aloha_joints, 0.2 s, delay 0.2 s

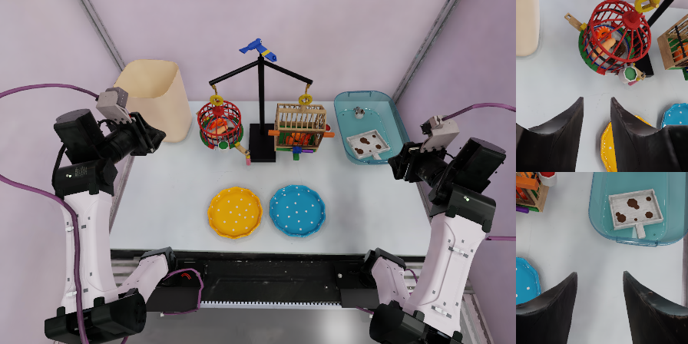R joints -29 48 59 -43 -33 -19, 253 -348 286, 90 14 -42, 15 -99 0, 42. L joints 14 58 71 -38 29 -4, 299 295 343, 89 -28 -35, -19 -94 27, 24. Camera -123 9 849, 51 3 -86, 1 -100 -3
[0.247, 1.009, 1.231, -0.664, 0.508, -0.076, 0.28, -0.505, 0.830, 1.031, -0.744, -0.572, -0.338, 0.49]

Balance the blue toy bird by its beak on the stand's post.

[0.400, 0.895, 1.104, -0.743, 0.539, 0.193, 0.29, -0.505, 0.830, 1.031, -0.744, -0.572, -0.338, 0.50]
